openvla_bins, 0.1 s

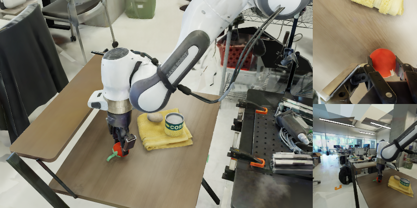R -113 144 1115, -1 82 58, 57 48 -67, 41. Camera 812, 0 -81 -59

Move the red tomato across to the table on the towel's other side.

128 129 128 128 128 128 0
